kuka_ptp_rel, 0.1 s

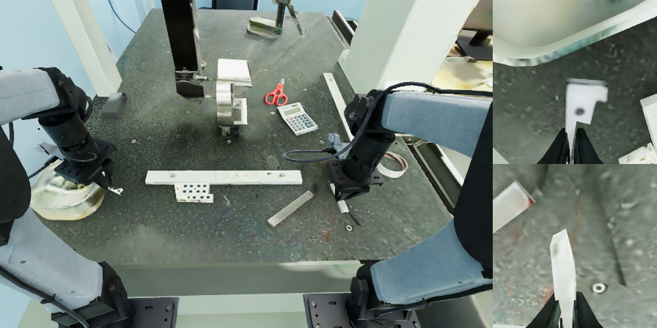R joints -3 85 55 -62 -3 -7, 231 -232 75, -3 5 -100, 7 -100 -6, 10. L joints 17 92 66 -65 0 -48, 260 310 92, -2 -1 -100, 91 -42 -1, 7. Camera -84 5 559, 65 -3 -76, -3 -100 2

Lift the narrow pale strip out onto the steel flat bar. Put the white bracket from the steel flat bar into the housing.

R: PTP_REL {A1 6.73, A2 0.00, A3 0.01, A4 0.42, A5 -0.05, A6 6.60}
R: GRIP(0.0)
L: PTP_REL {A1 3.36, A2 2.79, A3 3.27, A4 -0.43, A5 0.06, A6 -0.92}
L: GRIP(0.0)
